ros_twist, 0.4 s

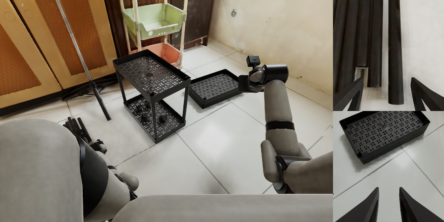R 658 -280 289, 71 -3 -71, -4 -100 0, 26. L 500 436 21, 53 40 -75, 60 -80 -1, 60. Base. Camera 65 60 741, 70 0 -71, 0 -100 0

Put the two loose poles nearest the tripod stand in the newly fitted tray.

right_twist: {linear: {x: 0.000, y: 0.000, z: 0.000}, angular: {x: 0.00, y: 0.00, z: 0.00}}
right_gripper: {position: 0.027}
left_twist: {linear: {x: 0.008, y: 0.009, z: -0.015}, angular: {x: 0.01, y: -0.01, z: 0.00}}
left_gripper: {position: 0.057}
cmd_vel: {linear: {x: 0.000, y: 0.000}, angular: {z: 0.000}}
